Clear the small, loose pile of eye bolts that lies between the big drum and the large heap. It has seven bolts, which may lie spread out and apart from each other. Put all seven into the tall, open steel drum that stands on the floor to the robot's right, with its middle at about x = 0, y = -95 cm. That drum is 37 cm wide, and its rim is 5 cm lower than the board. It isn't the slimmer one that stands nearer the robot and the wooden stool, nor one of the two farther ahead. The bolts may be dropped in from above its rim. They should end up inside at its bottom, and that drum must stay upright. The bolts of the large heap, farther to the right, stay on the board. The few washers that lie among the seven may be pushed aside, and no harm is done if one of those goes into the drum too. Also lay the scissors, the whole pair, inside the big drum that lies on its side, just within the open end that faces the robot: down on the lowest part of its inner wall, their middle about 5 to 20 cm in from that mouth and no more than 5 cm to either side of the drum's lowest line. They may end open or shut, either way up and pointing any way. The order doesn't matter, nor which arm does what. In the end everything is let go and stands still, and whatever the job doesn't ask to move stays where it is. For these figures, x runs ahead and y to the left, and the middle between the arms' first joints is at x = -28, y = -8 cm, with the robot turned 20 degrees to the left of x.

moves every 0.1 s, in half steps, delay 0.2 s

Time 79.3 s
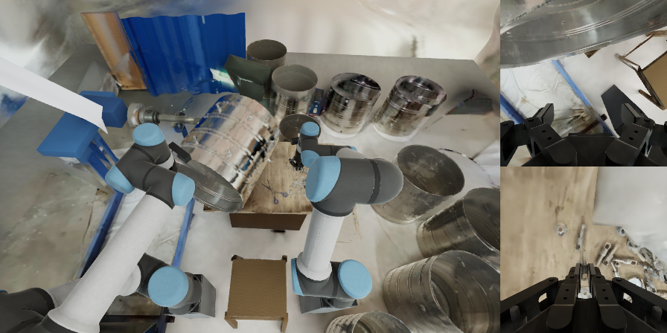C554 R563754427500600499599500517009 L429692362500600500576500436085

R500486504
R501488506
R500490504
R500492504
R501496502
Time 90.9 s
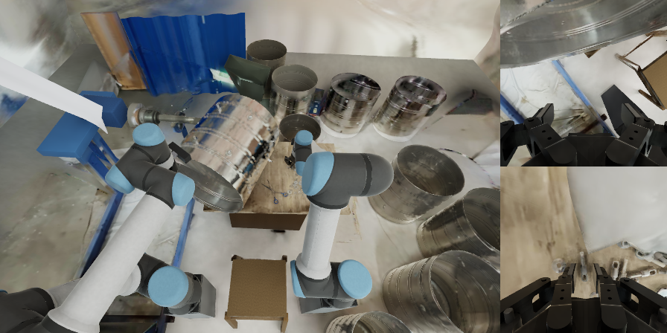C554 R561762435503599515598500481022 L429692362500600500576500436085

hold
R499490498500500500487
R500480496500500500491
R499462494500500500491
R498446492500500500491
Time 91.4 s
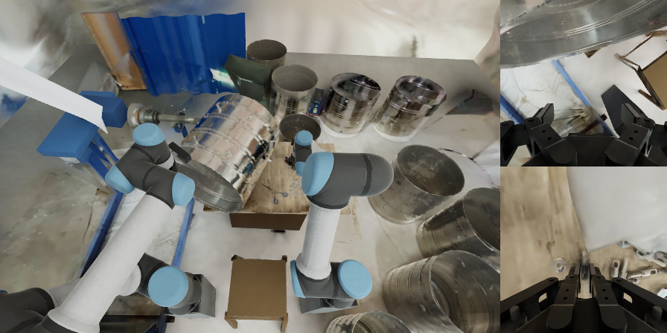C554 R561762435503599515598500481009 L429692362500600500576500436085

R498436492
R498430492
R499436494
R498444496
R499458498
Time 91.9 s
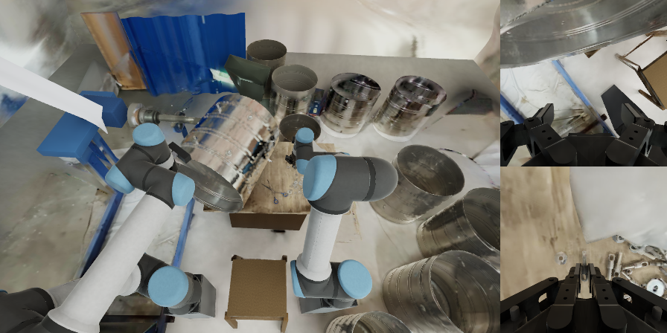C554 R560756433503599514598500481009 L429692362500600500576500436085

R498470501
R499480503
R497484504
R498486505
R498488505
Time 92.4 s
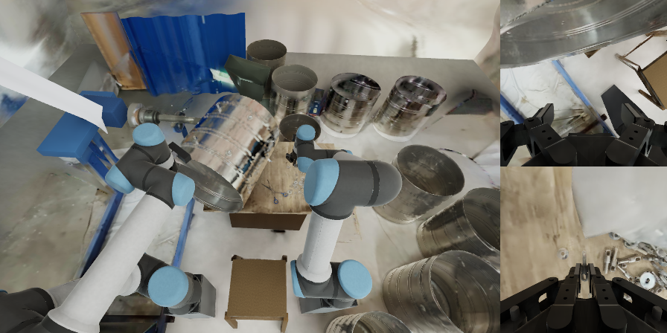C554 R560752432503599514598500481009 L429692362500600500576500436085

R499492503
R499496503
hold
hold
hold
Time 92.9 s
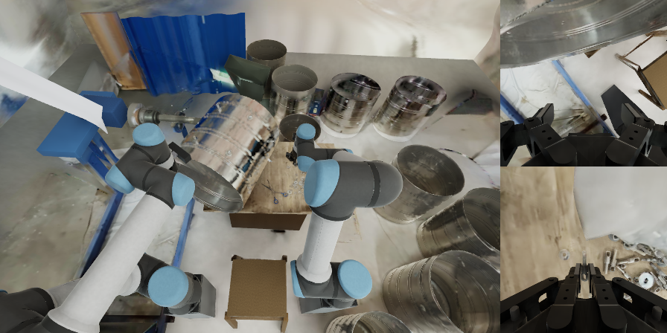C554 R560750433503599515598500481009 L429692362500600500576500436085

hold
R511504490 L506502495500498500460
R520504481 L512506492502496499460
R550504456 L529514477502488499460
R577502434 L543522466503482496490
R615502402496500502491 L569534446505472496460
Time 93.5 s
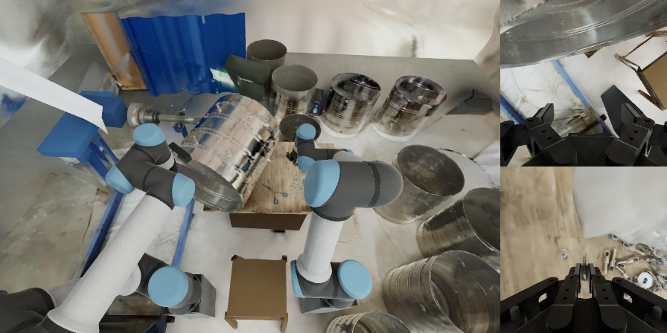C554 R561750432503599515598500481009 L429692362500600500577500436081

R643502377 L589544432508466494465
R664504358 L610554415510458493479
R676504345494500501491 L624562407513452494483
R684504339 L636568405513446494487
R686504334494500501491 L643572406513444494495
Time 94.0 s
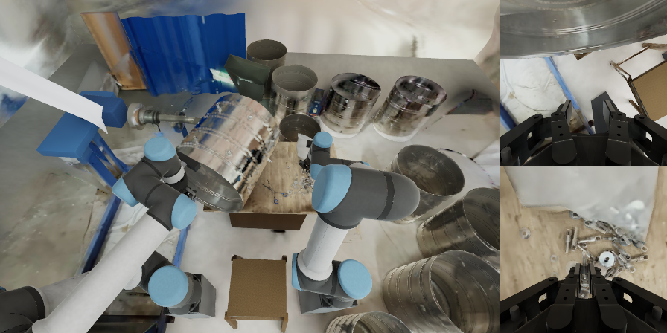C554 R578750418503599514598500481009 L440697354502600503585500448037

R686506334 L651576418513440494500
R685506332495500503491 L657578430515440495500
R685506332495500503491 L662580450515440495500
R685506332495500503491 L669580467516440497500
R684506330495500503491 L671580490516440497500
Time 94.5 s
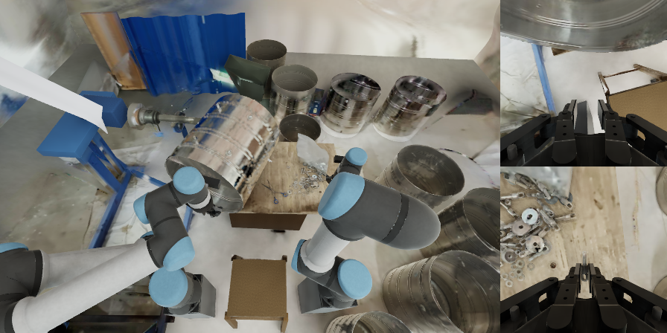C554 R607750395503599511598500481009 L462707341502599511597501475028

R684506330495500503491 L671582508515442499500
R684506330494500501491 L669582531515444499500
R684506330494500501491 L664580549514446502500
R683506331494500501491 L660578569514448502500
R683506331495500503491 L657576581514450502500
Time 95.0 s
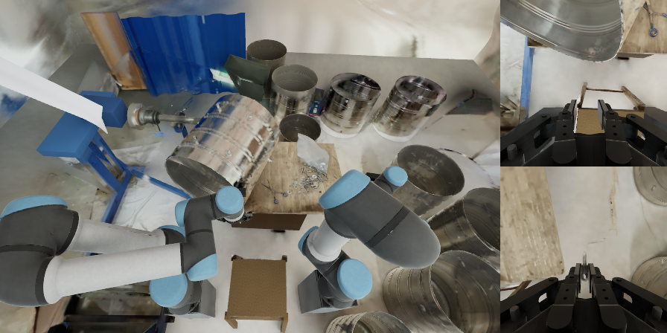C554 R636750370502600509598500481009 L487719340498598519600500506028

R684506330495500503491 L651574596512452503500
R684506330495500503491 L645574607512454503500
R687506331495500503491 L634576620511454504500
R687504331495500503491 L624576631511456504500
R687504331495500503491 L609576643511458504500
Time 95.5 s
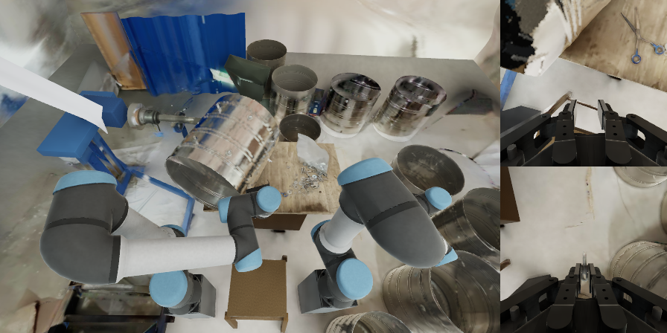C554 R664751346502600506598499481009 L510730352491597524595501531028

R687504331495500503491 L596574651511460504500
R687506331495500503491 L579570653508464503500
R687506331495500503491 L564566654508468503500
R676506341 L547558642506472504500
R664506352495500503491 L533552631505476502500
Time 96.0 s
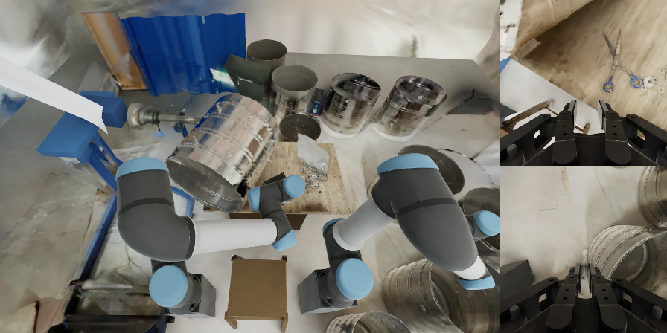C554 R695751319501600503598500481009 L527742375483595526585500552028

R640506372 L521542612504482503500
R620506390 L513534596503486501500
R589506417496500502531 L509524573503490501500
R565506437498500501531 L507518555503492501500
R541506460498500501531 L504512536
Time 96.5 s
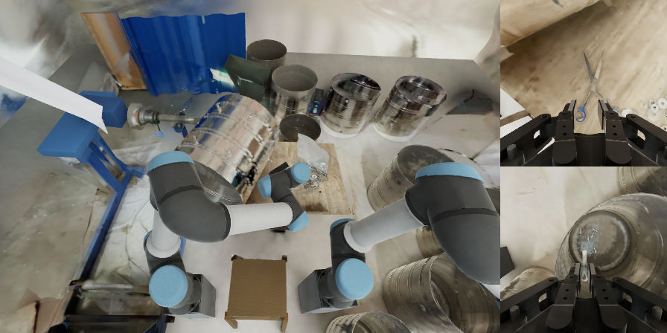C554 R716751301500600501598500481009 L531748391480594526580500560028

R524506475498500501531 L502508521
R511506486500500500525 L502504513
R505506491501500502509 L501502506
R502506495 L500500504
R500506496 L502500504
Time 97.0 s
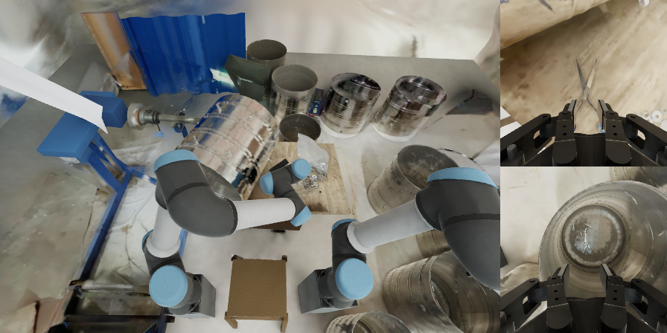C554 R722751296501600500598499481040 L532750396478594527578500562028

R501504497
R499504498
hold
hold
hold
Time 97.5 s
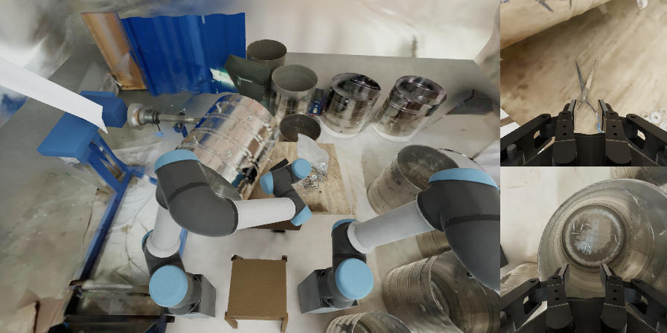C554 R723752295500600500598500481040 L532750397478594527578500563028

hold
hold
hold
hold
L492518502500502500500
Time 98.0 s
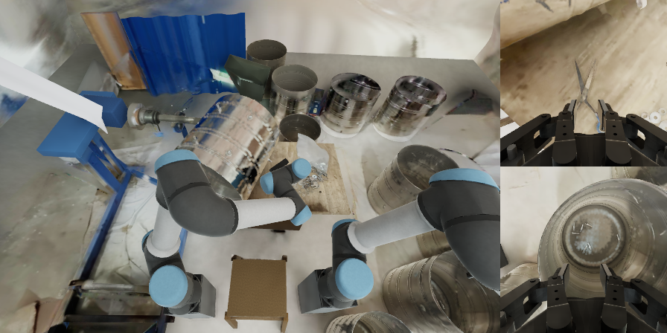C554 R723752295500600500598500481040 L532750397478594527578500563028

L487534504
L480552510500504500500
L477564513
L478564515
L480562514
L486550511
L488538508
